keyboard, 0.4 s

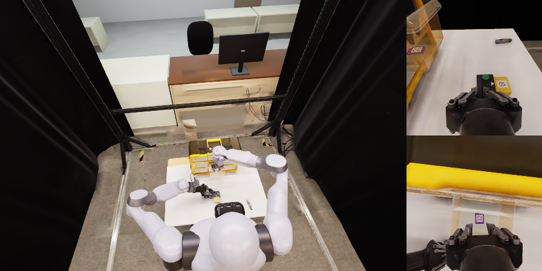R 70 1221 627, -2 100 8, 97 0 23, 34. L 39 1338 505, 76 65 8, 11 -1 -99, 13. Camera 1383, -2 78 63, 100 3 0

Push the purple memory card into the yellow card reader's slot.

R> a1 f1 k1 L> x11
